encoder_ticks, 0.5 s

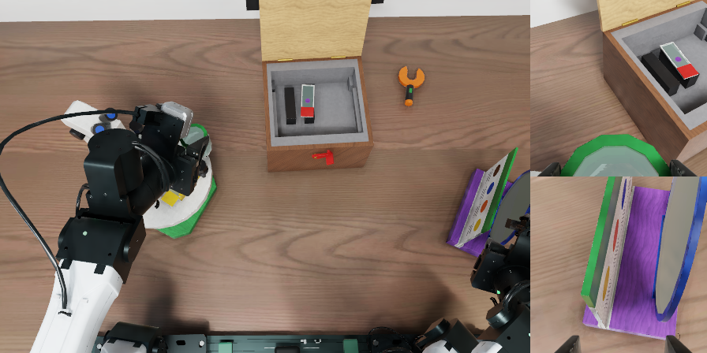R joints -49 29 31 -50 -23 -24, 167 -347 167, 68 -22 -69, -30 -95 1, 34. L joints -10 59 45 -17 16 8, 328 153 264, 78 -40 -48, -44 -90 3, 44. Camera 19 23 914, 35 2 -94, 0 -100 -2
1488,2379,2397,1474,1789,1770,34,1935,2719,2565,1858,2228,2135,44

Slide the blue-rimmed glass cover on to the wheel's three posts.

1491,2402,2400,1506,1872,1854,33,1979,2779,2418,2043,2030,2029,38
